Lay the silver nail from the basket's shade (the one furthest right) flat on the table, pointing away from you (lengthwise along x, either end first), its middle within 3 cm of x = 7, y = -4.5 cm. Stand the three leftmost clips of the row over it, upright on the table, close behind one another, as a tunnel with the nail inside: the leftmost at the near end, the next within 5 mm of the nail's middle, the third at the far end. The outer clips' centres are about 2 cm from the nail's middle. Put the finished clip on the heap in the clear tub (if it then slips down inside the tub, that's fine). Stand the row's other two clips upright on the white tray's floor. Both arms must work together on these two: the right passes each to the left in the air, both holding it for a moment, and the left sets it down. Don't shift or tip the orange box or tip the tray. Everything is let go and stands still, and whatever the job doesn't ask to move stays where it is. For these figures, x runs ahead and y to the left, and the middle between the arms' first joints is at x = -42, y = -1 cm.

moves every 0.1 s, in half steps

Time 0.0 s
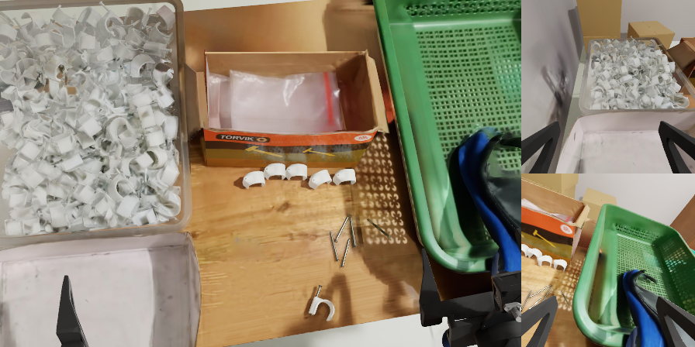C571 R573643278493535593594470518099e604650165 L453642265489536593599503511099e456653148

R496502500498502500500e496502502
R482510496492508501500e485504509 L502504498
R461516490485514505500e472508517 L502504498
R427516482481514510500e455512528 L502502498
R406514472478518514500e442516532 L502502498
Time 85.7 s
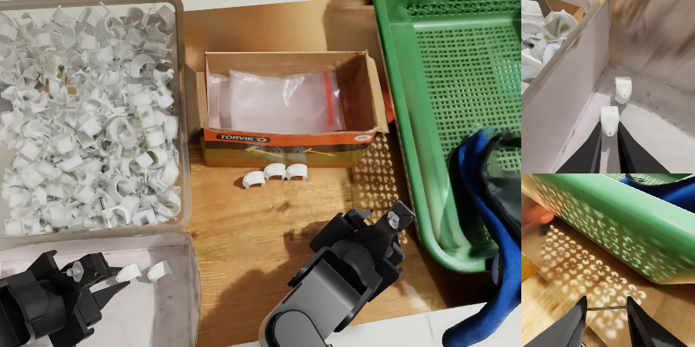C571 R559675290557558558572499430040e565646203 L476673270565566538550500414015e423634181

R497496492
R489486487498502500500
R482480482
R483478492
R488478499
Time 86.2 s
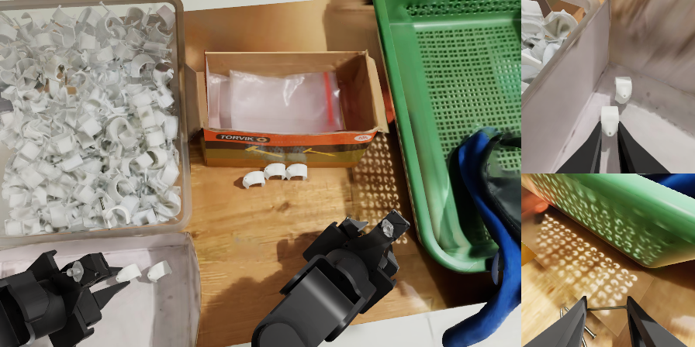C571 R556675286558561554570496429040e565646203 L476673270565566538550500414015e423634181

R495478506506500499500e488502495
R497482508506500499500e490502495
R496490504
R491486505
R491486507
R491488507
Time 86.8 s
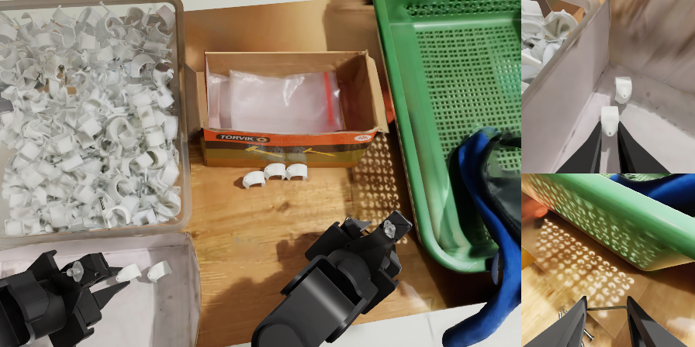C571 R557674286559559554570496428040e565647203 L476673270565566538550500414015e423634181

R493488505
R495488506
R498492504
R500496502
hold
R498498502500494500500 L500500500
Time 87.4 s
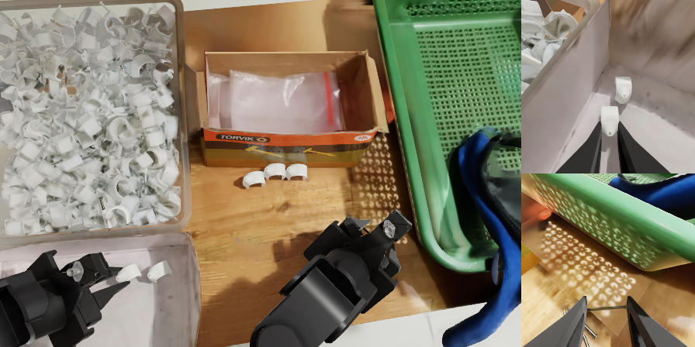C571 R556673286558560555570497429040e565647202 L476673270565566538550500414015e423634181

R494498501500488500500 L498502500
R492496499502478500500 L498502500500500500519
R495502493500470498500 L498502500500500500519
R499502490498466498500 L498502498500500500515
R493498493500462500500
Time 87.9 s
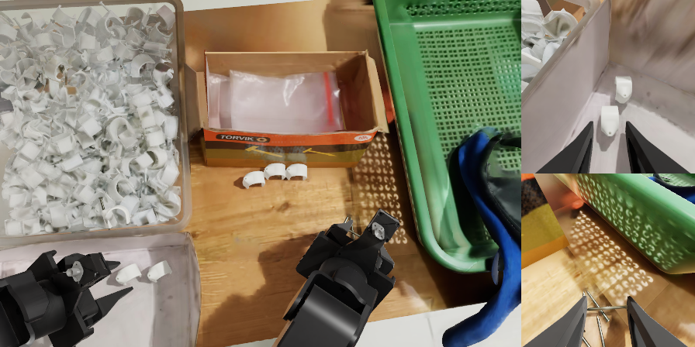C571 R551672286542561567586498448040e572649198 L475673270565566538550500414032e423634181

R488494495502462502500 L498492500500498502500
R493494491500464500500 L496482500498496502500
R491496493500462500500 L500454498496498500500
R491496493500462500500 L504436496496500502500
R495498491500468498500 L516424504504504500500
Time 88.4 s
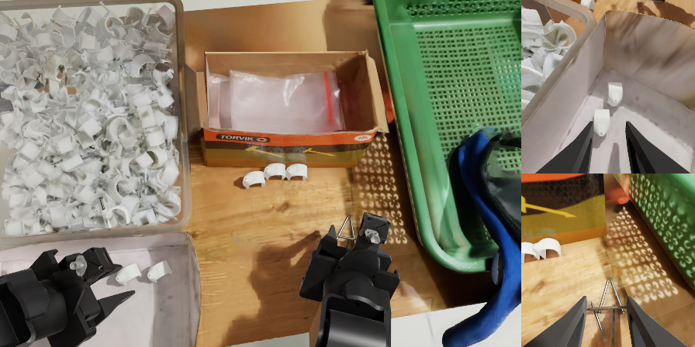C571 R545671286515562577598500480040e586649195 L477668269564569534551495414032e423634182

R497500494500472500500 L521420506508508501500
R497500494498476500500 L521422512508508501500
R499500494498476498500 L525420513510510499500
R495502493498472498500 L529424509508512499500
R499502494498476498500 L527432507508512501500
